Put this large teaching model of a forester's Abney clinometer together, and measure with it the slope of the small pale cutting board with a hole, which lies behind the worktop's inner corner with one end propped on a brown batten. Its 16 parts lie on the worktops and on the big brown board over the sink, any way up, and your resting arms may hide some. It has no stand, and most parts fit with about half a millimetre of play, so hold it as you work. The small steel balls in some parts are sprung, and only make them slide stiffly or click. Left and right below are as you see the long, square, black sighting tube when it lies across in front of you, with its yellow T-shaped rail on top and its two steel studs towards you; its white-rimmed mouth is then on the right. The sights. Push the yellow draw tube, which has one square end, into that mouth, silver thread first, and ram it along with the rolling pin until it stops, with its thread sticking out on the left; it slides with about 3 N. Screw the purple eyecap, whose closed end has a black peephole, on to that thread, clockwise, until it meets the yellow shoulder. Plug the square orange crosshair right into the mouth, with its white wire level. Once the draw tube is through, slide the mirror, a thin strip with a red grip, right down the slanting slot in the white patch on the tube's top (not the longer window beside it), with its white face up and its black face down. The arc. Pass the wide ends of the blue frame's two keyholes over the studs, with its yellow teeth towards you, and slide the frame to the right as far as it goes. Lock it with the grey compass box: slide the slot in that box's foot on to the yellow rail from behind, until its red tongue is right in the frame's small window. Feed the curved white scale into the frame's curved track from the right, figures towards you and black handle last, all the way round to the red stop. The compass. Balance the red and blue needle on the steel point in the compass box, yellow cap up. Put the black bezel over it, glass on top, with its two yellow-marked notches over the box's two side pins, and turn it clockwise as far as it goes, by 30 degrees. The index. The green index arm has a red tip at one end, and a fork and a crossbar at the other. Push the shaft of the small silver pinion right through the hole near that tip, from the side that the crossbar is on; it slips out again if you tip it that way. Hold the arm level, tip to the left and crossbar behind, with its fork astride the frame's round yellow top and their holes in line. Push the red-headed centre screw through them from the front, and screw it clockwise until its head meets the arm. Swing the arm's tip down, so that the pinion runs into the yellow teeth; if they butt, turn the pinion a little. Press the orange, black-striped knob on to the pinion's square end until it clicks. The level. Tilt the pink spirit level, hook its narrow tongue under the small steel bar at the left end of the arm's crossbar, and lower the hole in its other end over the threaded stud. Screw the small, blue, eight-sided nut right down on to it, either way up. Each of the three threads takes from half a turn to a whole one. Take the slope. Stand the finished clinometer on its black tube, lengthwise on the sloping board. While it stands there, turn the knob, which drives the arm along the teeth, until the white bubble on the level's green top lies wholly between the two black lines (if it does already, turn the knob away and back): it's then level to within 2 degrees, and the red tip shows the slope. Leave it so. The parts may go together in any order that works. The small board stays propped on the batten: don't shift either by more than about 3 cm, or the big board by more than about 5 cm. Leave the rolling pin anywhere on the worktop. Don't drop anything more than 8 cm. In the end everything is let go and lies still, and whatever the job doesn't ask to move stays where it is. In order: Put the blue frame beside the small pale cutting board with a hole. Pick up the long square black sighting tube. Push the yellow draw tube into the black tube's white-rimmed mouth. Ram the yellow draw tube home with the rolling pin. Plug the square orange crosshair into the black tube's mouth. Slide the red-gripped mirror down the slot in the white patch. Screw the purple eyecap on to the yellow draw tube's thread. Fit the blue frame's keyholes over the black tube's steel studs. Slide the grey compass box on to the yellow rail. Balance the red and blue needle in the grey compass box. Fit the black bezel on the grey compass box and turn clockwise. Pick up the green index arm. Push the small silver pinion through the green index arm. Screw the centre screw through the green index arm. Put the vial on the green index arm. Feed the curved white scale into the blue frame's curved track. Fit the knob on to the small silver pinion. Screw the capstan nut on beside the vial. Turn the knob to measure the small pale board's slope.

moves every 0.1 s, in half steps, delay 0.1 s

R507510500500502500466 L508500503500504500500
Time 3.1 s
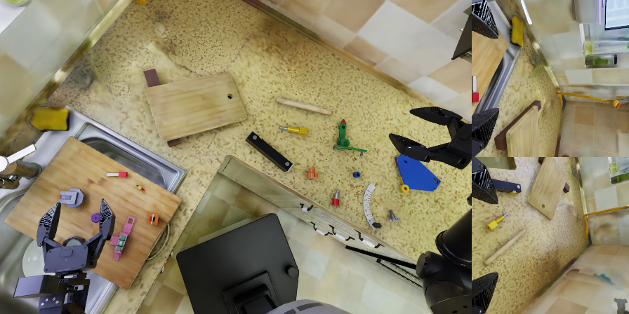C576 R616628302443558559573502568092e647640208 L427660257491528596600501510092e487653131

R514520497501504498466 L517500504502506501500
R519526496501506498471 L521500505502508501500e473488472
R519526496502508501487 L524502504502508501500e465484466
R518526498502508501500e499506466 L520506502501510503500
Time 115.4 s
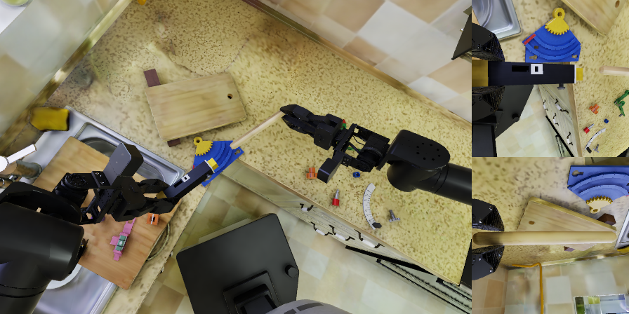C576 R554661317429544555470411534019e663591236 L481665256563577508556462426032e425597175

R488492489506496502490
R488492489
R490494490503498502490
R490494490
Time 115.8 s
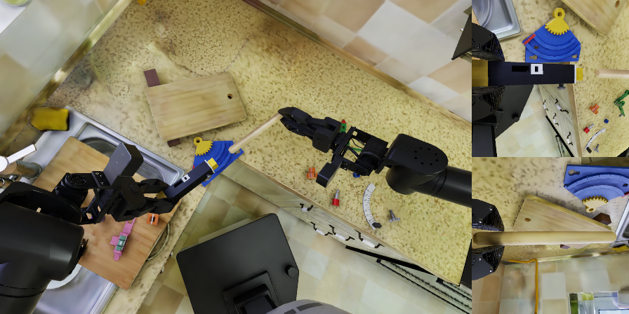C576 R553660315428542555470410531019e664592236 L481665256563577508556462426032e425597175

R491496492504498501490
R488494492
R490496493
R490496493503498502490
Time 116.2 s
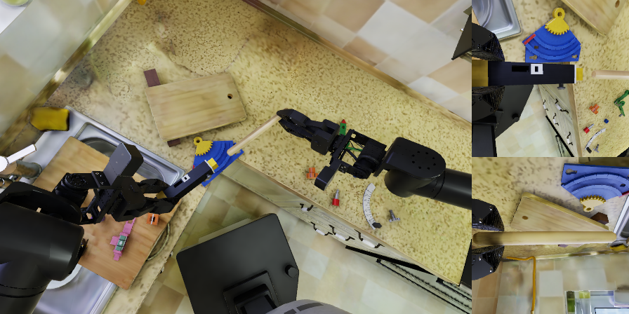C576 R551659314428541555470409529019e663592236 L481665256563577508556462426032e425597175

R492496494
R492496494
R492494494
R492496494502498501490
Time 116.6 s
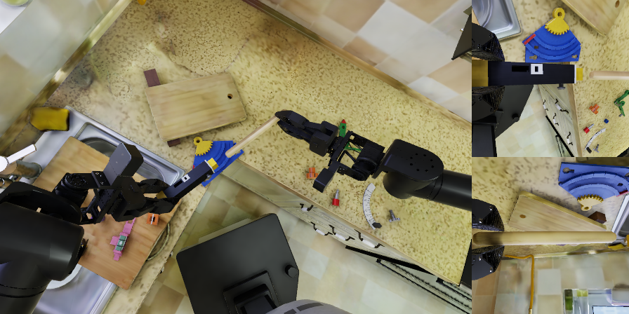C576 R550659313427540555471408528019e663592236 L481665256563577508556462426032e425597175

R492498494
R492498494
R492498497
R491496496
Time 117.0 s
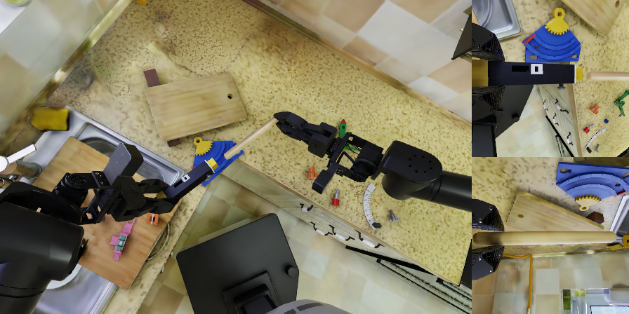C576 R549659312427540555471408527019e663592236 L481665256563577508556462426032e425597175

R492496494
R492498494
R495498497
R497498498
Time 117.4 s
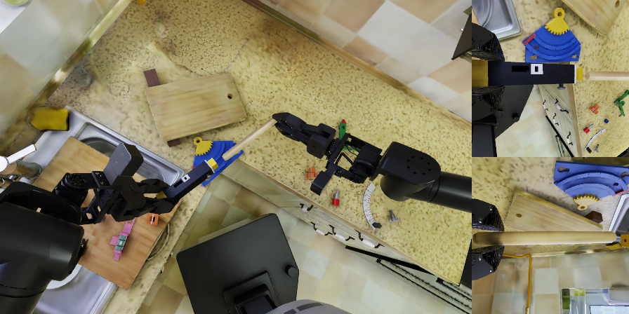C576 R548659311426539555471408527019e663593236 L481665256563577508556462426032e425597175

hold
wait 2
R496498499
R493496500502500501490
R491496499
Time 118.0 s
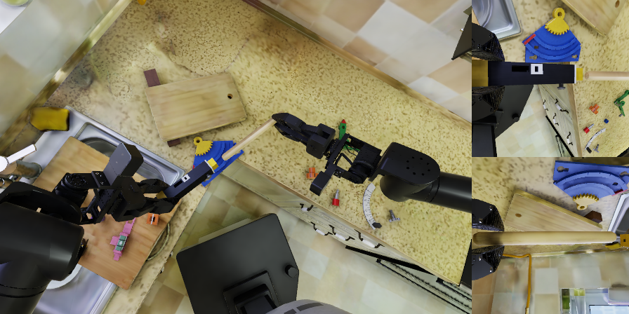C576 R547659311426539555471408527019e663593237 L481665256563577508556462426032e425597175

R491498499501500503490
R491498499499500504490
R491498499
R494500498
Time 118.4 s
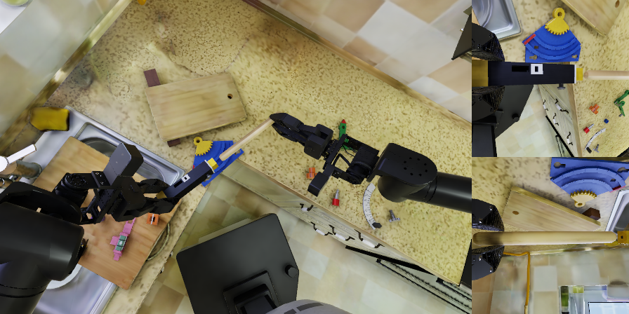C576 R546658311426538555473407526019e662594237 L481665256563577508556462426032e425597175

R492500497
R493498495502502501490
R493498495
R496500495
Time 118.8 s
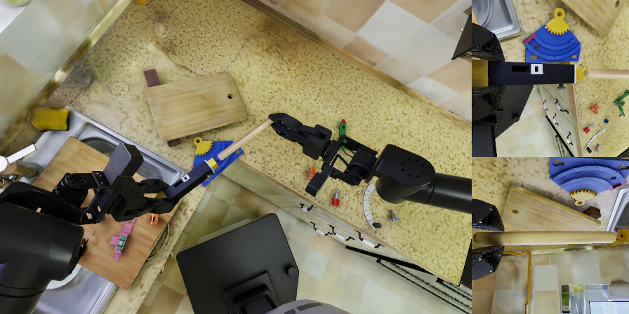C576 R545658310426537556473407526019e662594238 L481665256563577508556462426032e425597175

hold
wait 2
R497502498499498502490
R495504497
R493504495
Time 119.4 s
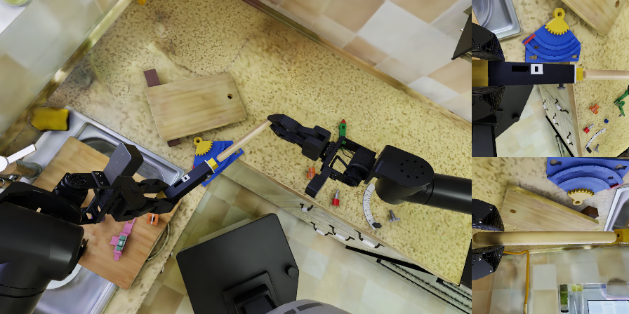C576 R544658310425537556474407526019e661594238 L481665256563577508556462426032e425597175

R490502490
R486502488
R486502488
R488502489
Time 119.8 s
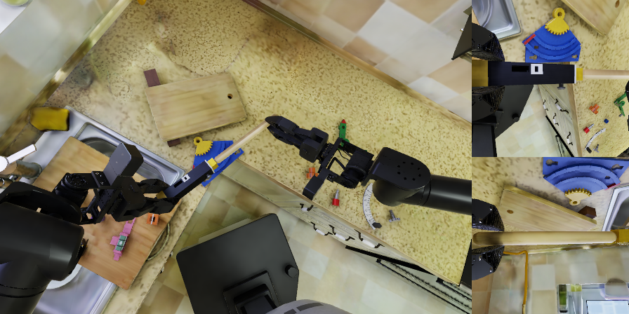C576 R542659308426537556474407526019e661595239 L481665256563577508556462426032e425597175

R488502489
R488502489
R490502493
R491502492
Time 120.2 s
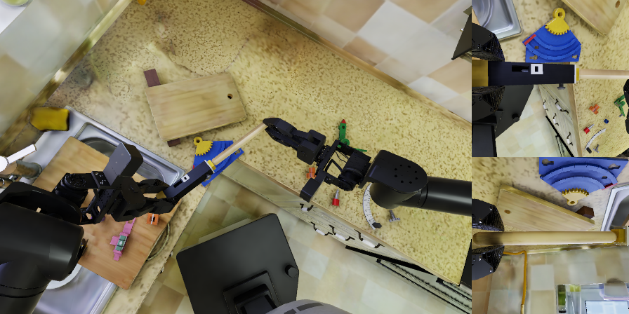C576 R541659307426537556474407526019e660596239 L481665256563577508556462426032e425597175

R490502490
R488502489
R486500488
R486500485
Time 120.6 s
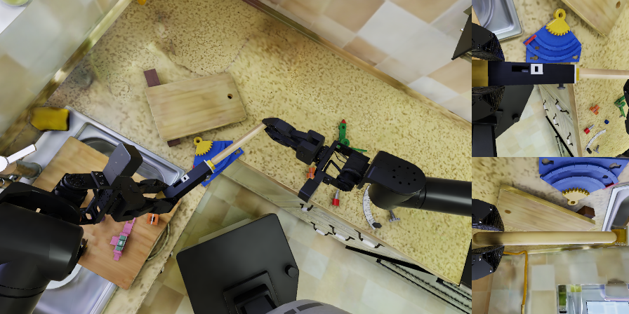C576 R540659307426537557474407526019e660596239 L481665256563577509556462426032e425597175

R484500484
R487502486
R489502488
R490502490
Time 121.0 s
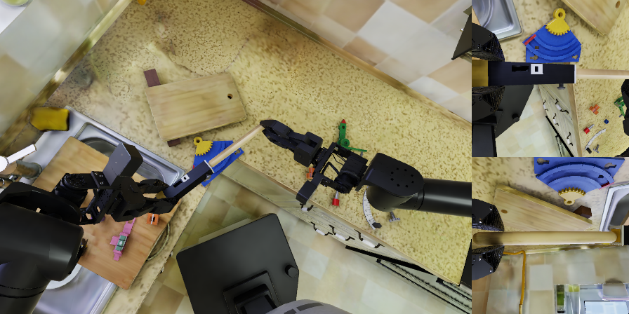C576 R539659306426537556474407526019e659597240 L481665256563577508556462426032e425597175

R490502490
R490502490
R492502490
R494500491
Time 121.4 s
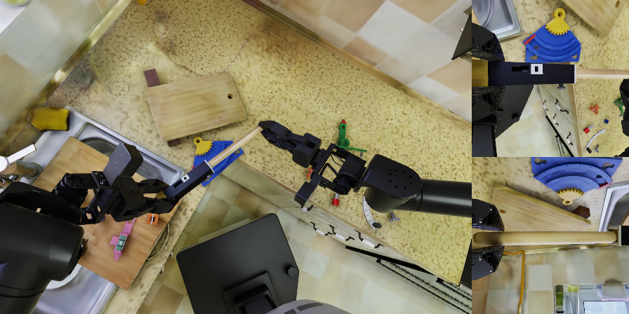C576 R538659305426537556474407526019e659597240 L481665256563577508556462426032e425597175

R493500493
R495500494
R496500495
R496500495
R496500495
R496500495
R497500498
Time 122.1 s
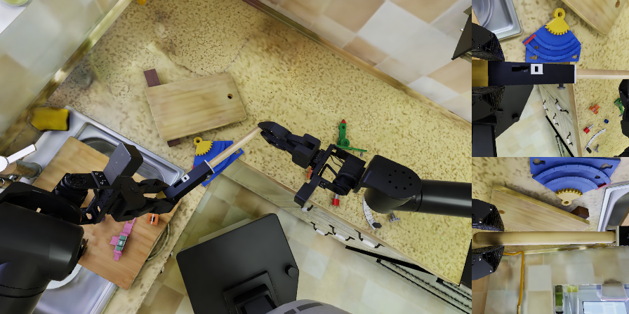C576 R537659304426537556474407526019e659597240 L481665256563577508556462426032e425597175

hold
hold
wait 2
R492502494499500502490
R483502486
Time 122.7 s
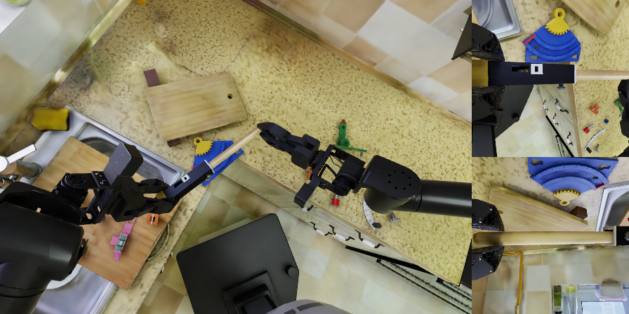C576 R537659304425537555474407526019e658598241 L481665256563577508556462426032e425597175

R485502487
R481500485
R480502484
R474502477
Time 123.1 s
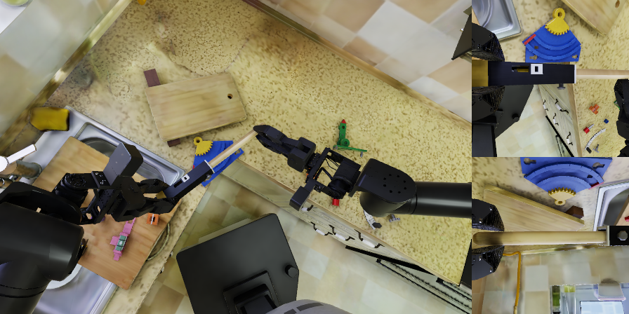C576 R534660302425537555474407527019e657599242 L481665256563577508556462426032e425597175

R475502476
R474502477
R474502477
R474502477
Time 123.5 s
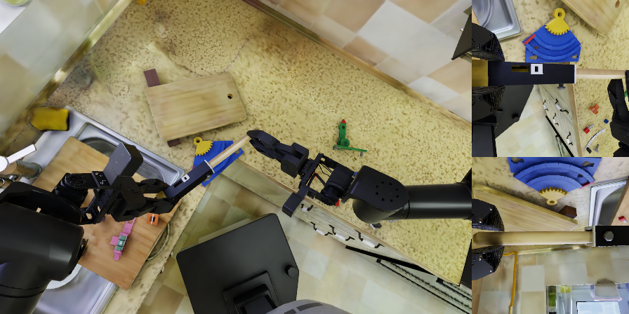C576 R529660298425536555474407527019e654602244 L481665256563577508556462426032e425597175

R476502479
R476502479
R474502477
R475502476
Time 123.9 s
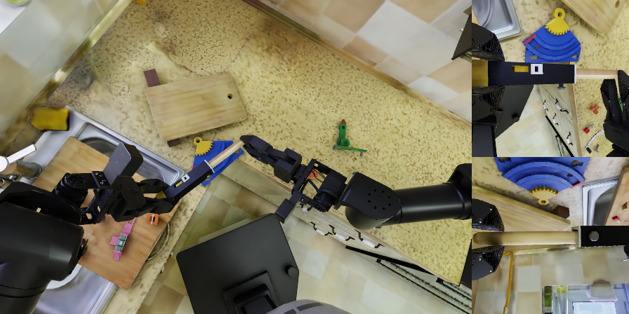C576 R524660294425536555474407527019e651605246 L481665256563577508556462426032e425597175

R475502476
R484502484
R486502485
R485502487
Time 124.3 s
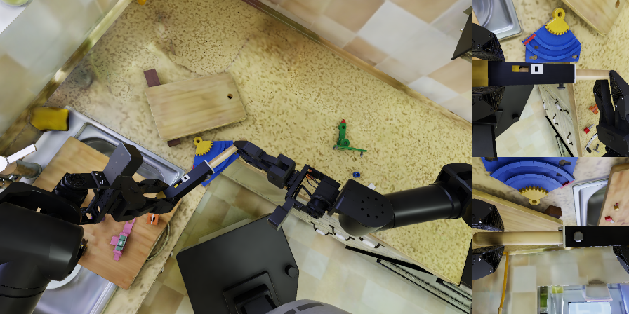C576 R520661291425536555475407527019e647607247 L481665256563577508556462426032e425597175

R481502485
R484502484
R486502485
R486502488
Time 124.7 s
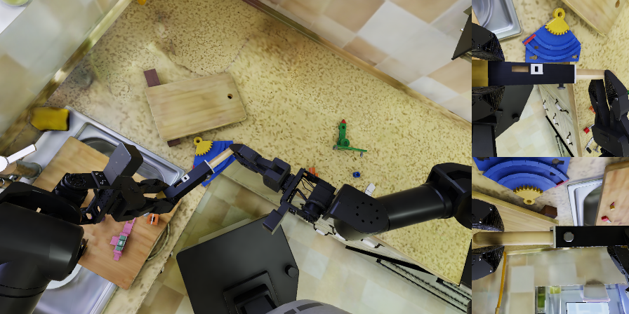C576 R517661288425536555475407527019e644610249 L481665256563577508556462426032e425597175

R486502488
R488502489
R491502489
R492500490
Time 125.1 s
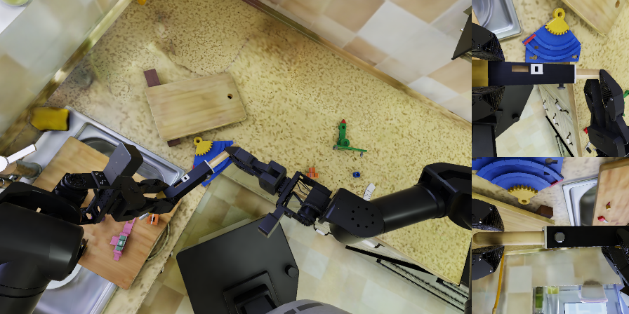C576 R514661286425536555475407527019e642611249 L481665256563577508556462426032e425597175

R493502493
R493502493
R495502494
R496502495
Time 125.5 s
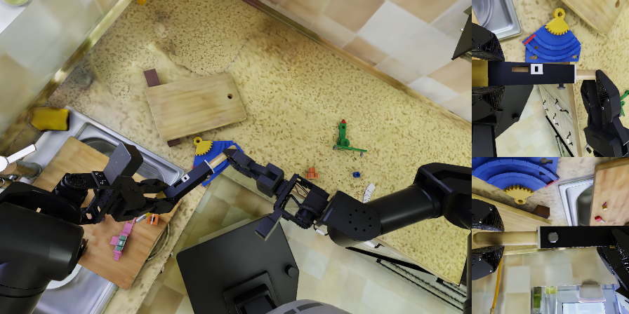C576 R513661285425536555475407527019e640612250 L481665256563577508556462426032e425597175

R496502495
R495502494
R495502494
R495500494
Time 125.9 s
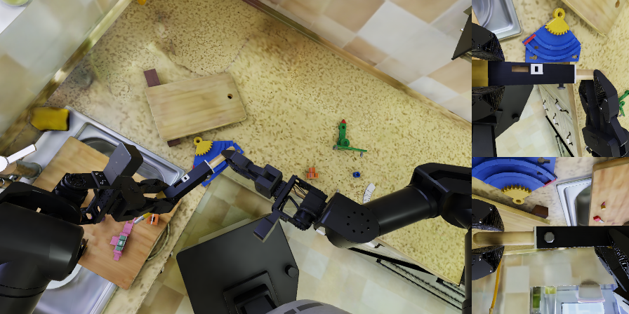C576 R512661284425536555475407527019e639613250 L481665256563577508556462426032e425597175

R495500494
R496502495
R496502495
R493502493
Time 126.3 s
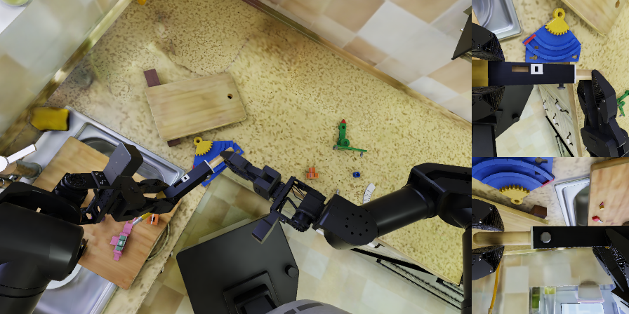C576 R511661284425536555475407527019e638613250 L481665256563577508556462426032e425597175

R493500493
R495500494
R496500492
R496500492
